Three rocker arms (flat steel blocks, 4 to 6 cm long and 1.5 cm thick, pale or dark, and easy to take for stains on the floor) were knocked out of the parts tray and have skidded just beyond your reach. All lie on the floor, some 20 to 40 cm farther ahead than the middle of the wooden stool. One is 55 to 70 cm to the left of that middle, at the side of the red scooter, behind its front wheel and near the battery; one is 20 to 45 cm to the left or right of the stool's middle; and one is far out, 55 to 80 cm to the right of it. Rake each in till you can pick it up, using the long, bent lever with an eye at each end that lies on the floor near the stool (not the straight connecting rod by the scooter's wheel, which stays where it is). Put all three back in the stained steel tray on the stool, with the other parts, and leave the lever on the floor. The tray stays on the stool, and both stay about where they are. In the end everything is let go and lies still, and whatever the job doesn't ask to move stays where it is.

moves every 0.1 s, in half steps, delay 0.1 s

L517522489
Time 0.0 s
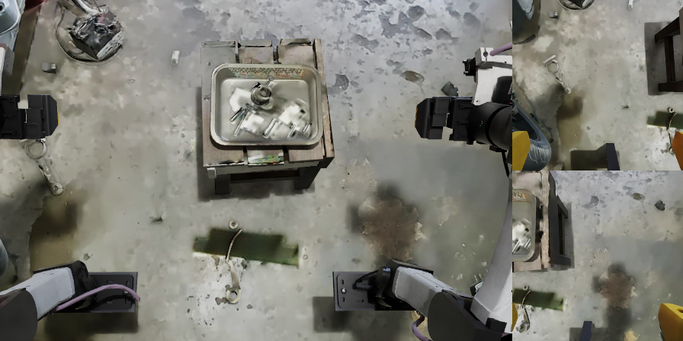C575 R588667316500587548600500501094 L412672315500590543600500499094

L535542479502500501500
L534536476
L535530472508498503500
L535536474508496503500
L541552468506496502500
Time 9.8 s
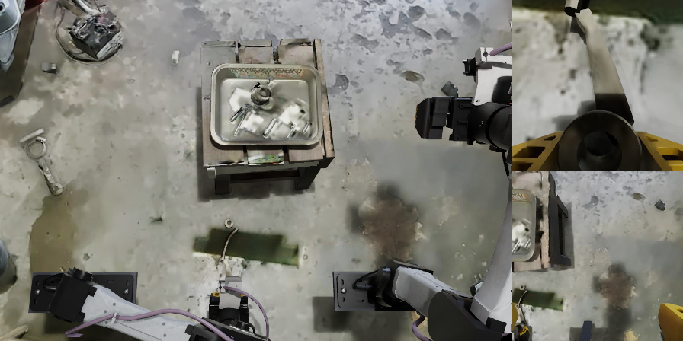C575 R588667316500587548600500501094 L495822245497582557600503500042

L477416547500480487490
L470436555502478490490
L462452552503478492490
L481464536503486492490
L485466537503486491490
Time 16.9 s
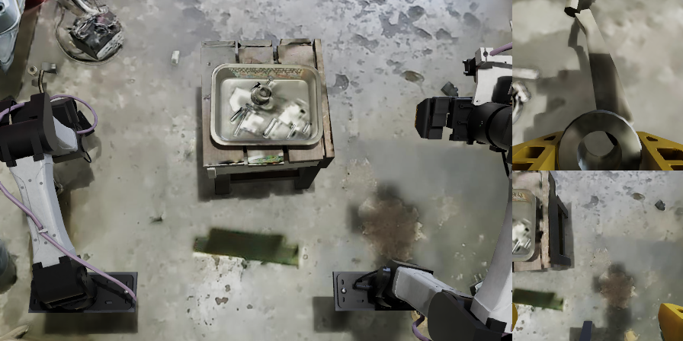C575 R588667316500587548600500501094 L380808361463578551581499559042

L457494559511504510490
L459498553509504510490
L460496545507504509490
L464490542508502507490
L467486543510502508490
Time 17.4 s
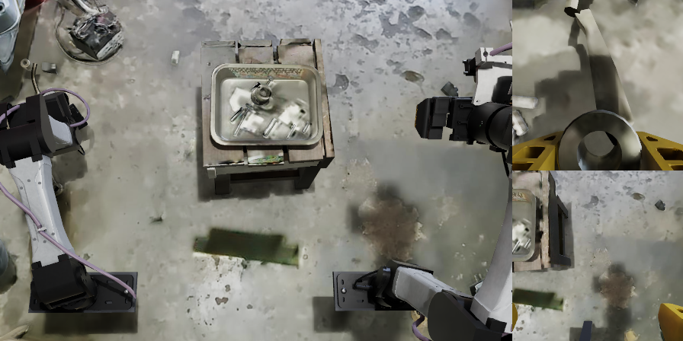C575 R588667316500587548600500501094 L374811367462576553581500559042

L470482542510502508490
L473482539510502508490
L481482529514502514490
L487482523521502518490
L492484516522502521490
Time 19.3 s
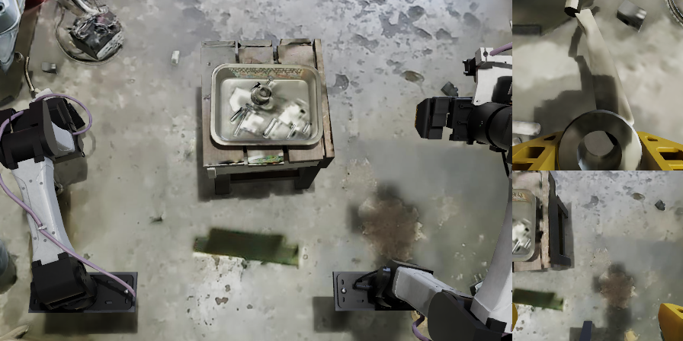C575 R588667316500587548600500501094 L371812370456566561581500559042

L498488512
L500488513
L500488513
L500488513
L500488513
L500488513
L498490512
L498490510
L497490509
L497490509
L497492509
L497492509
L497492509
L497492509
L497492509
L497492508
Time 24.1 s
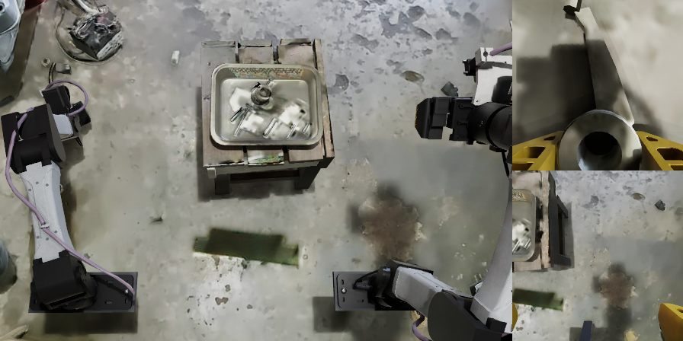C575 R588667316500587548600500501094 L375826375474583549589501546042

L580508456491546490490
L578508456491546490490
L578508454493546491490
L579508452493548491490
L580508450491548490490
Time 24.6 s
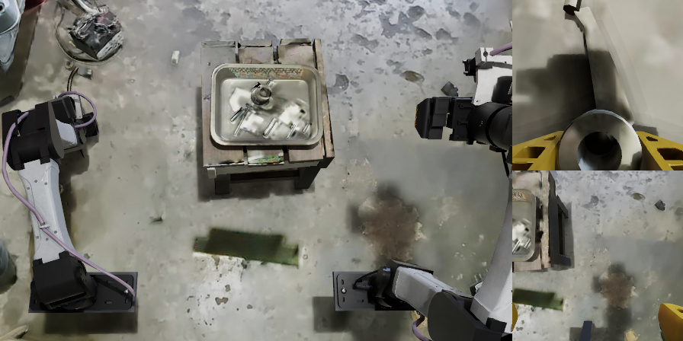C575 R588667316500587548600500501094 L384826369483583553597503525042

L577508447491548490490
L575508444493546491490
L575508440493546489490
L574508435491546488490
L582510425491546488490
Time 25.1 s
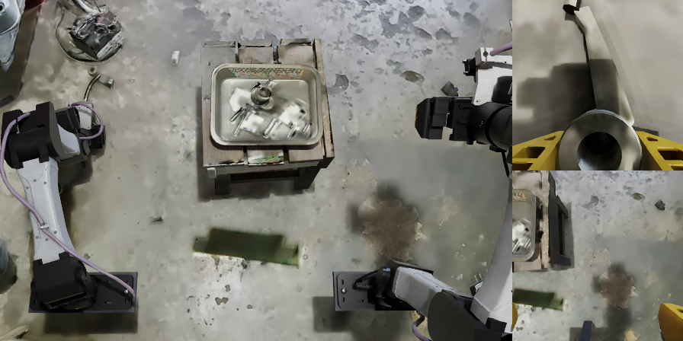C575 R588667316500587548600500501094 L391826362494584554600505503042

L591510418491546488490
L596510409491542488490
L600510404490538488490
L578508424490528486490
L576512419488526485490
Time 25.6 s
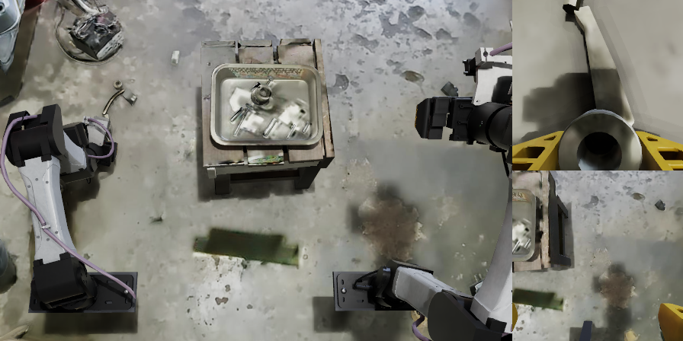C575 R588667316500587548600500501094 L402826351504584554598507483042

L578512409488526485490
L571512415488522487490
L571518409486522486490
L571522398484522486490
L570526394484522486490
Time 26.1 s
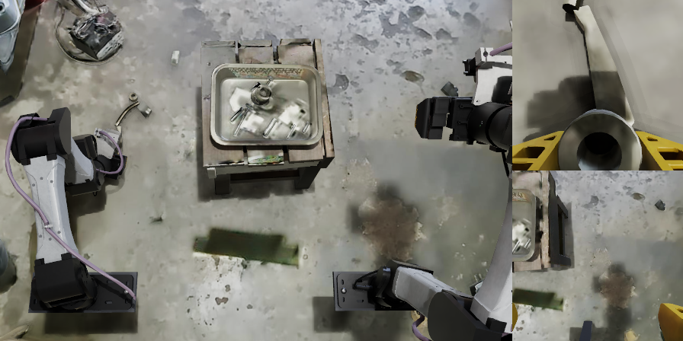C575 R588667316500587548600500501094 L410826342508584553596507474042

L571530385482522485490
L571534375482522485490
L569536374480522484490
L571534362478524484490
L562532376476520483490
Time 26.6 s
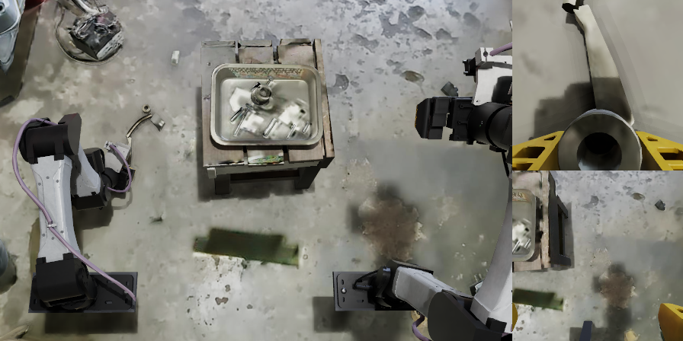C575 R588667316500587548600500501094 L416826334512583554594508466042

L567532361474522484490
L563506385479522486490
L559480400484522486490
L535452434493516483490
L509424476507510479490
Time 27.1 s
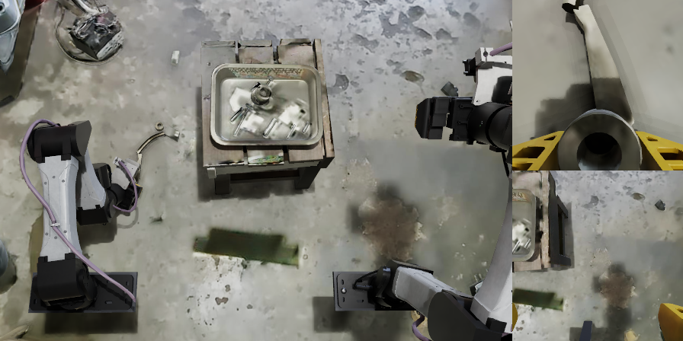C575 R588667316500587548600500501094 L423825321517586549591506458042

L513422530518504481490
L523430566521500482490
L540444572517496483490
L542460549509496482490
L546466550504490482490
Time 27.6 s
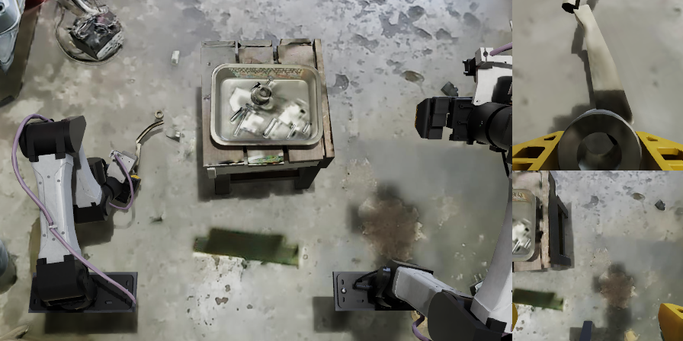C575 R588667316500587548600500501094 L423815327520580556590507458042

L546466555502486484490
L550466561500484483490
L550462567502482484490
L547462570501478485490
L546462572503478486490
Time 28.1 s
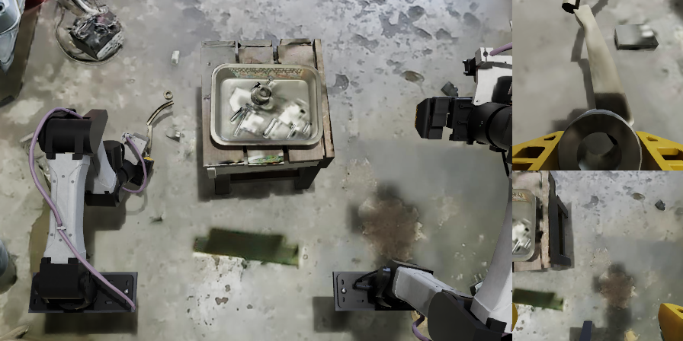C575 R588667316500587548600500501094 L433811340521577560593504463042

L532468552502482488490
L532468554502482488490
L534470559500480489490
L544464571504480489490
L538458565506484489490
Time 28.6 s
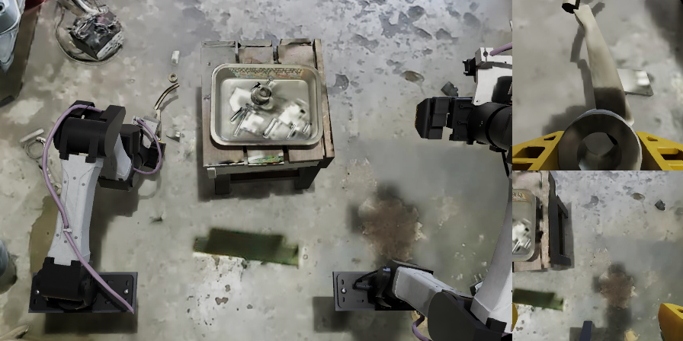C575 R588667316500587548600500501094 L441809351517577562596502471042

L537458569506482489490
L536466570503480491490
L543468575505480491490
L548480579505480493490
L544498573500480494490
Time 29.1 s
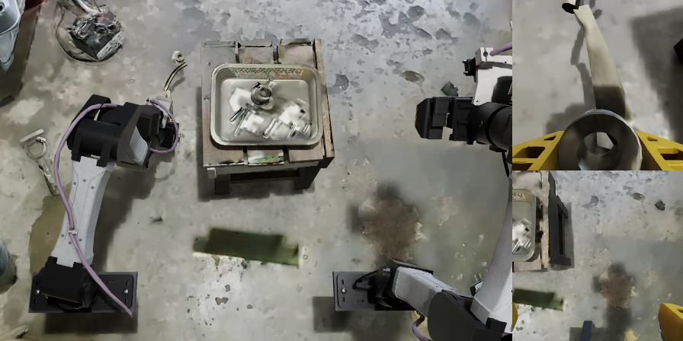C575 R588667316500587548600500501094 L450805365513575565598501479042

L532512558498480495490
L518532538497484497490
L507550517492488497490
L502554507492492497490
L502544505494494498490
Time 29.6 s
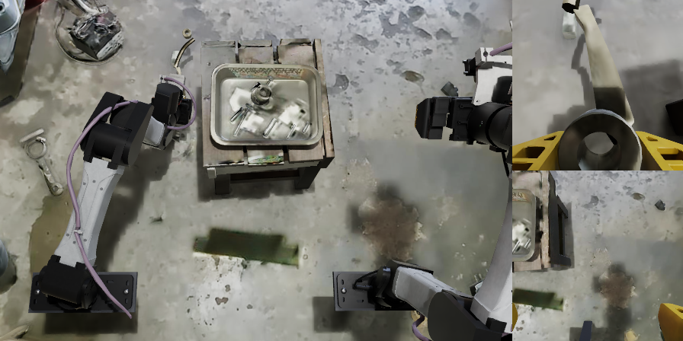C575 R588667316500587548600500501094 L457804380509572569599501487042

L504534508497494497490
L506526506497496497490
L505528504495496496490
L501528496494496498490
L499530485503498497490
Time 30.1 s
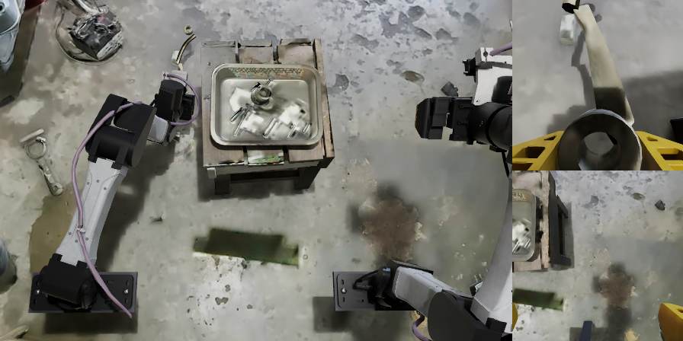C575 R588667316500587548600500501094 L459806384508570570599501488042

L497532473510498497490
L494536464512498496490
L489546454
L487552453490498503490
L487546459489498502490
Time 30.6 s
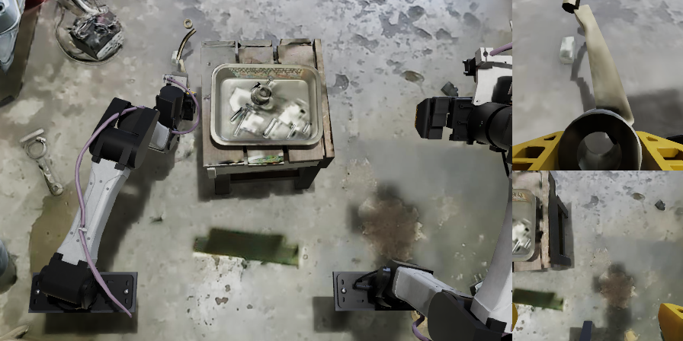C575 R588667316500587548600500501094 L460805386510560579599499488042

L491536467489498500490
L492532469491500501490
L494532470491500501490
L494532470489500500490
L494532470489500500490
L494532470492500499490
L494532470492500499490
L494532470489500500490
L492534469489500500490
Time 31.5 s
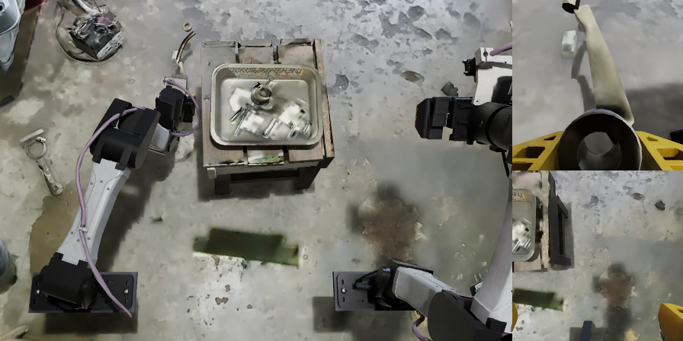C575 R588667316500587548600500501094 L459806385509561579599500489042

L492534469489500500490
L492534469489500500490
L500500500500500500490
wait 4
L498530489487500500490
L493560478477500500490
L493572472470500500490
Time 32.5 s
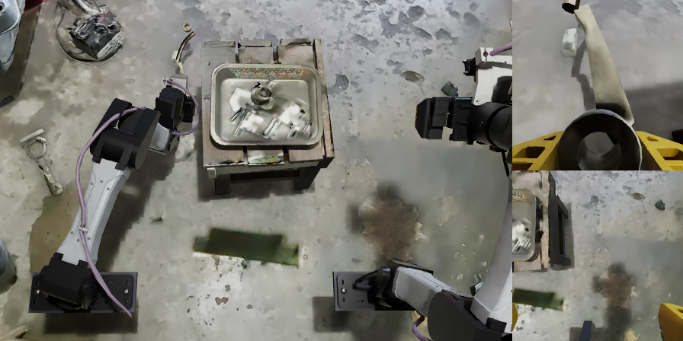C575 R588667316500587548600500501094 L459807385508563577599501489042

L491584473464500500490
L489588477460500498490
L493576489463498497490
L494564498466498494490
L492562505475496493490
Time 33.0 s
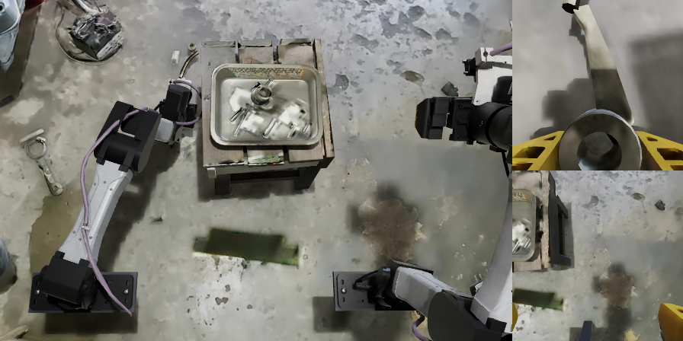C575 R588667316500587548600500501094 L459822381505581558599503487042

L492564505481496493490
L489562494488496493490
L489560483489496494490
L486564469487496495490
L481574457484496496490
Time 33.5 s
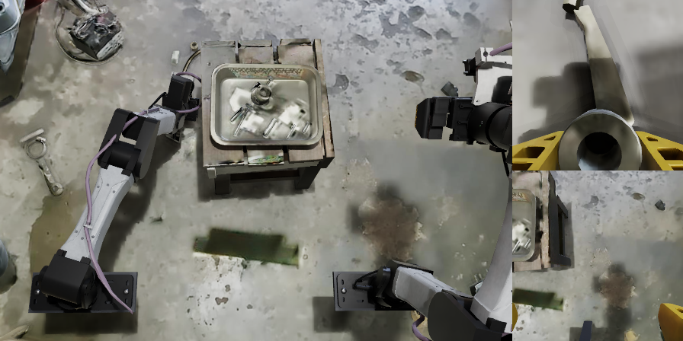C575 R588667316500587548600500501094 L460826387505583555599502488042

L475580444480496497490
L471588434475498497490
L454584428473498499490
L438582424470498500490
L416566427477492500490
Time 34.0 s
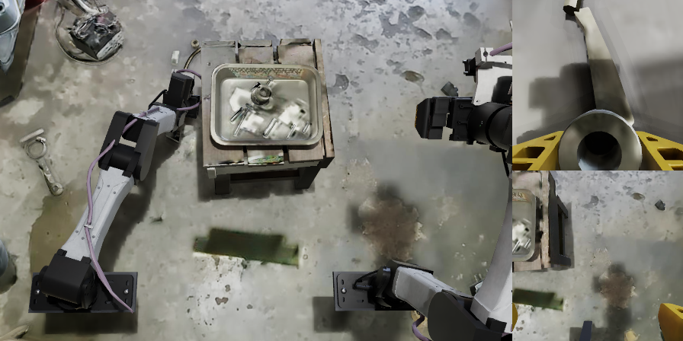C575 R588667316500587548600500501094 L461826389507583555599500487042

L394550428481486500490
L371552415478478503490
L388552421476478506490
L391550418478478507490
L417550423479482505490
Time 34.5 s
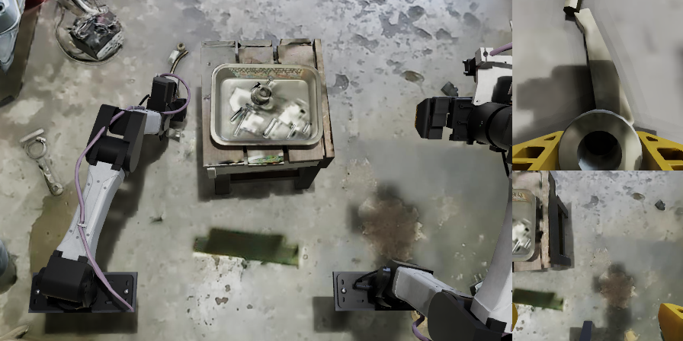C575 R588667316500587548600500501094 L450826386508582556600497491042

L410550419478474507490
L403548416478466507490
L405548410478458507490
L411548411479452505490
L420546409479450505490
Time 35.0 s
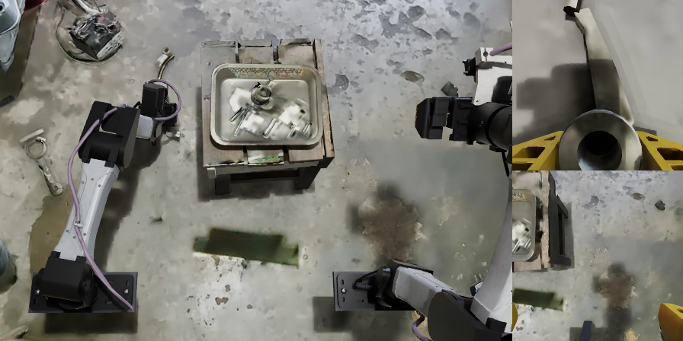C575 R588667316500587548600500501094 L443826381502583556600497500042

L426546405480450503490
L431546403480450503490
L438546401480450503490
L440544400480450503490
L442544396480452503490
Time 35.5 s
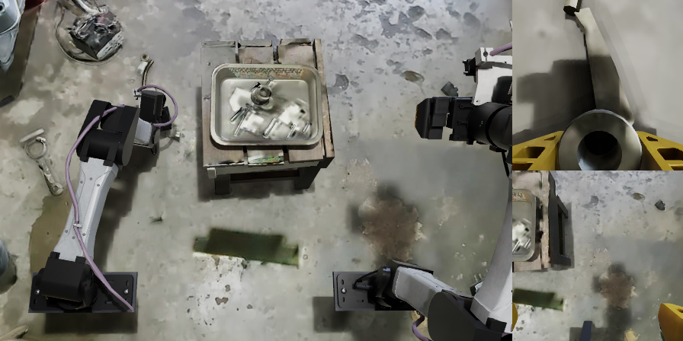C575 R588667316500587548600500501094 L437826376490583555597497523042

L443544392480452503490
L446544389478452503490
L449544388478452503490
L452544385478452503490
L453542383478452503490
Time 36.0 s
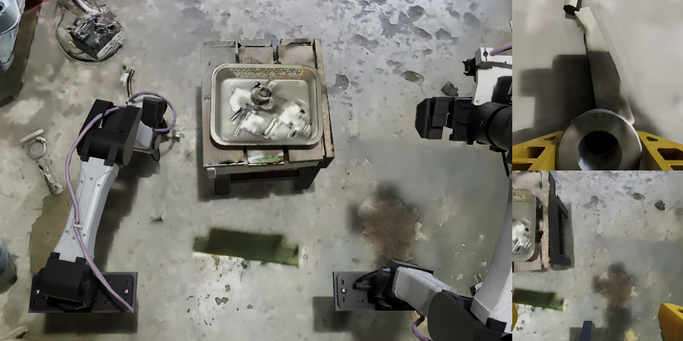C575 R588667316500587548600500501094 L433826369479583551590496544042

L454542379478454503490
L454540369480454501490
L451538359483456500490
L449536348482460502490
L456538369480470501490
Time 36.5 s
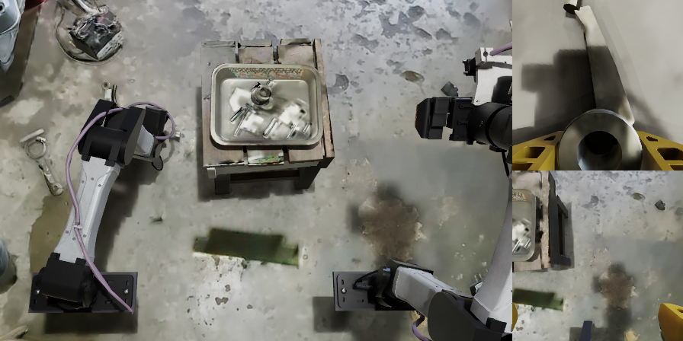C575 R588667316500587548600500501094 L429826359469584545578495563042

L455536365480472503490
L460522369480478503490
L460508369480480503490
L473476403487484508490
L491444442496488511490
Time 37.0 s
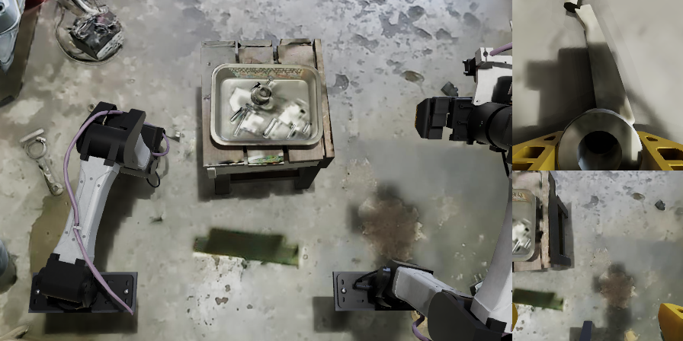C575 R588667316500587548600500501094 L424826343463585539571499571042

L508436450504494512490
L518434449510498512490
L514446439510500512490
L504466418504500512490
L497478408500500511490
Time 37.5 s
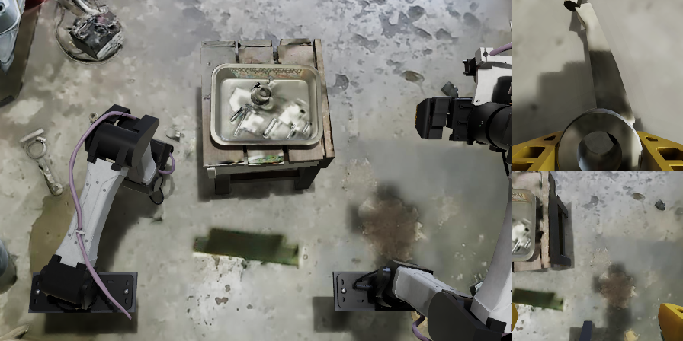C575 R588667316500587548600500501094 L429818332462583541573499568042

L499480404498500510490
L494482428499498508490
L498484429499496508490
L502484424501496509490
L510486412501500509490
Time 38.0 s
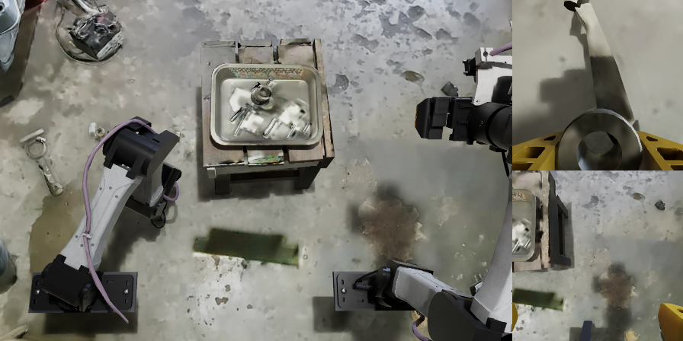C575 R588667316500587548600500501094 L434817318464583543577501564042

L497488425499496508490
L502486430501494509490
L512484430501494509490
L520482420501494509490
L533482433503492503490
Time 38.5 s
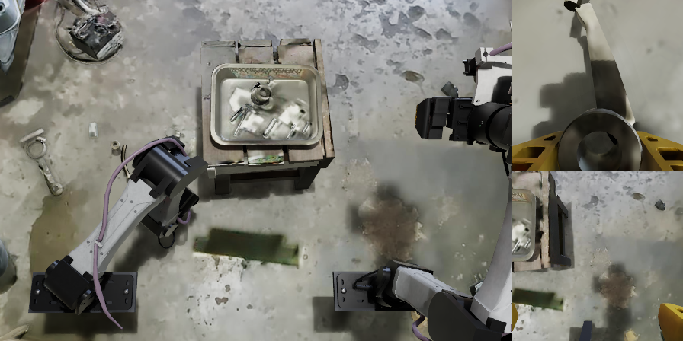C575 R588667316500587548600500501094 L443816306466583544581502558042

L541482451506490500490
L552484463508488496490
L542486477510488495490
L537494469508488496490
L524502456502490501490
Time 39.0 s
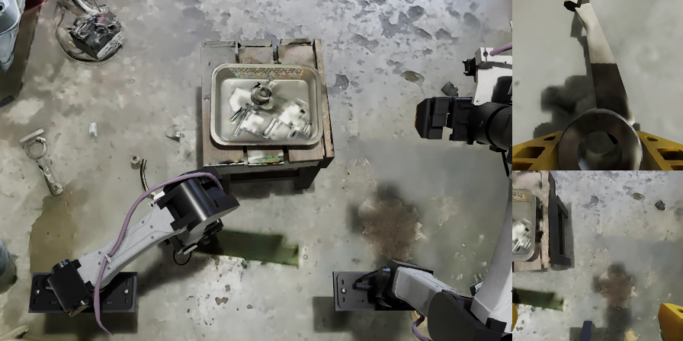C575 R588667316500587548600500501094 L456816296468584544583502556042

L519508447501492503490
L502506460501490503490
L480518474501488504490
L460526481498490510490
L449534482497492514490
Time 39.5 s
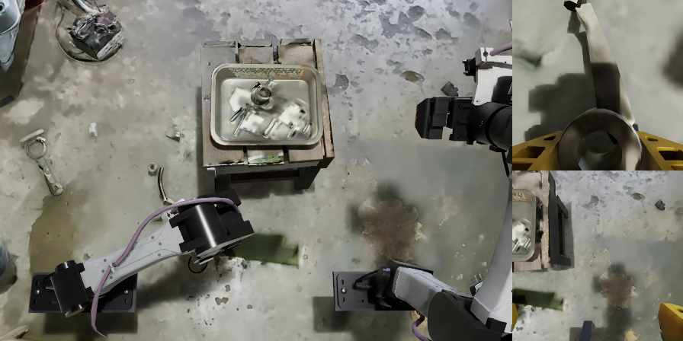C575 R588667316500587548600500501094 L468818291474585545583496556042

L443532482496492516490
L443526482497494514490
L445516482497494514490
L446514485497494514490
L449516488499494515490
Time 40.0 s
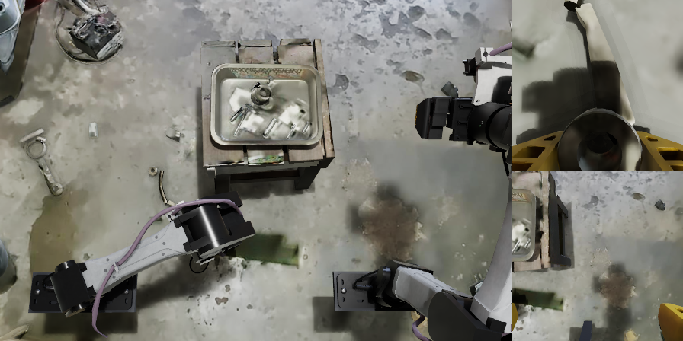C575 R588667316500587548600500501094 L467823291473586544582496557042

L451520489500494513490
L449520488499496515490
L443514486499496515490
L446510485499496515490
L447508483497494514490
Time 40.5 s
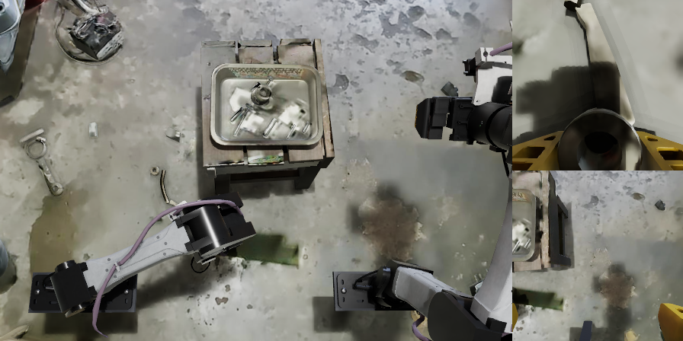C575 R588667316500587548600500501094 L468826291473585545582495557042

L447508483497494514490
L447508483497494514490
L449508484497496514490
L447508483497496514490
L447508483495496513490
L445508482495496515490
L445506482495496515490
L445506480495496515490
L447508481495496513490
L447508481495496513490
L445506480495496515490
L500500500500500500490
L500500500
L492500499
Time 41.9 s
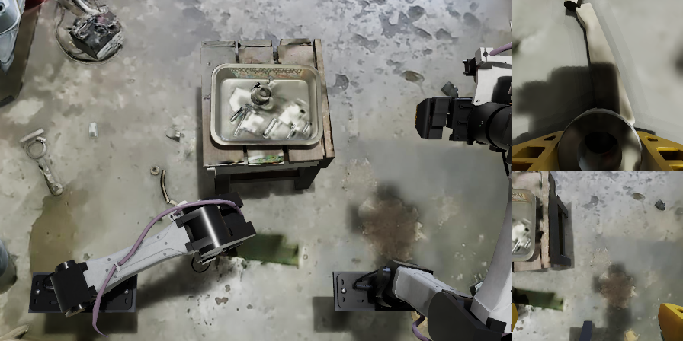C575 R588667316500587548600500501094 L469826292474585546582494557042

L485500495
L485500495
R501494498502500501500 L501500492493502508534
R502490494504500501500 L516500486488504510534
R483512488506498500500 L528488493491504507528
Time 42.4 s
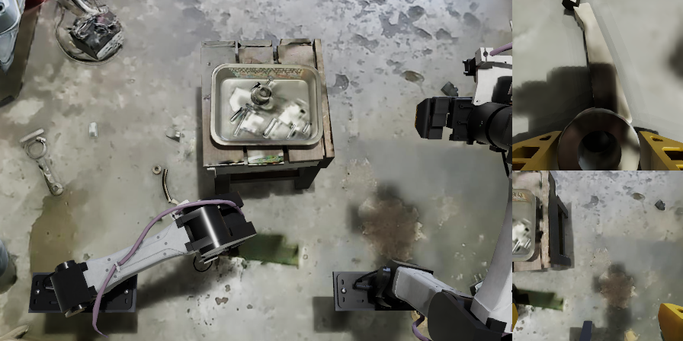C575 R588667316500587548600500501094 L470826293474585546582494557047

R462536482506496500500 L521474495492502504500
R463536478 L508474496
R461544479500498500500 L494466494
R460554486503500499500 L474458484494500506500
R452568480501498498500 L457452478492500510500
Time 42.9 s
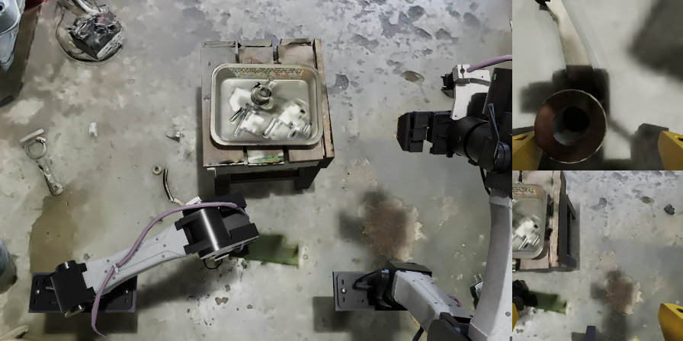C575 R581673314496586552600501506094 L477822294476586546583494556075

R469546485 L459466479492500510500
R471544485 L455460490493500508500
R466550488503502499500 L448448498494500506500
R456566480 L447432506494500506500
R474546484 L454450505494500506500
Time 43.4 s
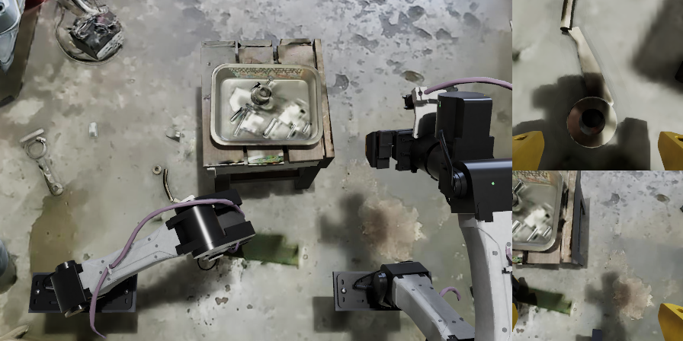C575 R571685311494585552599501511094 L473813293476586546583494555075

R473546486501504498500 L441462511494504506500
R467552490503502499500 L421468514491508507500
R457566483503500499500 L400464517489510513500
R475546487 L418474504488510515500
R475544487501504498500 L422482504487514512500
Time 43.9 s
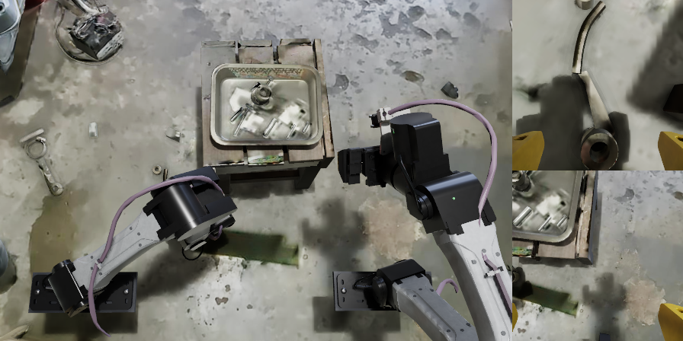C575 R561696308491585552599501515094 L465804300478586547584491554075

R467548490 L417484511488516510500
R459564485503502499500 L400484517487516512500
R475550487 L416490504486516514500
R479550488499504496500 L420494497484518514500
R474556490499504496500 L421496501483520511500
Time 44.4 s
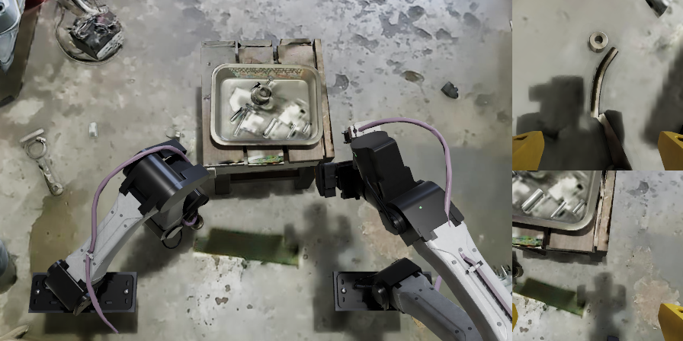C575 R553707305489585552598502518094 L453800308481585549586491550075

R466572488496500492500 L410496508483520511500
R477564487495502492500 L420500497481518510500
R475560487498502493500 L427500495481522510500
R468560488 L431498503481522506500
R461570484502502494500 L424496511483522507500
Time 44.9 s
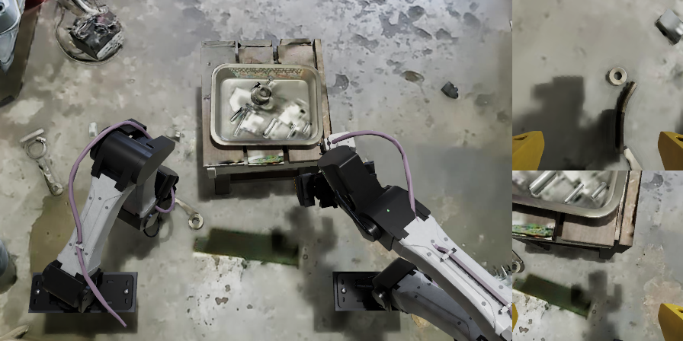C575 R545717303488586550598501522094 L441798315482585550589493545075

R476560485500504494500 L441496504484520503500
R478556486502504494500 L451496512485522501500
R472556488505502498500 L455496520485522501500
R467564484504500495500 L450494533487522500500
R481554487502502494500 L465496528490520498500
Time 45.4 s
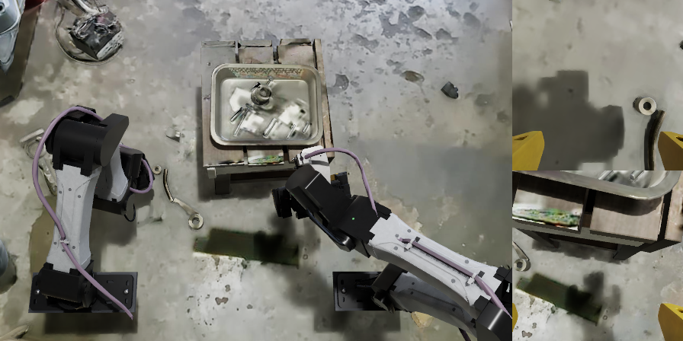C575 R534730300486585550597501526094 L426797324482587547592498539075

R481552487502502494500 L463496527488520498500
R474554489504500495500 L458496527486520497500
R467564484504498495500 L450490539489518496500
R481556487503500492500 L462488533491516495500
R478552490504502495500 L466492535489516494500
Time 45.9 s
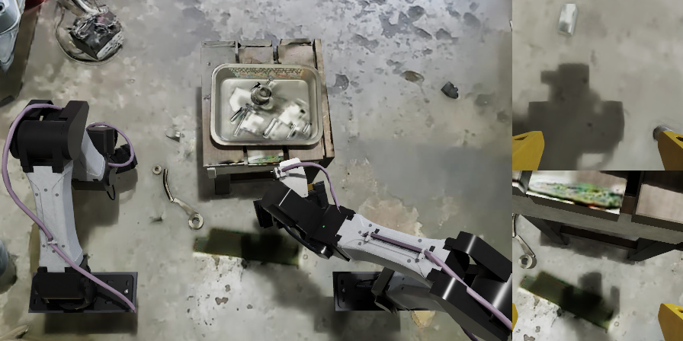C575 R526741297484585550595501530094 L415795334485588545595500532075

R466550494505500498500 L466496536488516493500
R457558491505498498500 L455494548488516493500
R470544494505500498500 L466492535491514495500
R463540497507500498500 L472502530490514492500
R449540501508498501500 L475514523484514492500
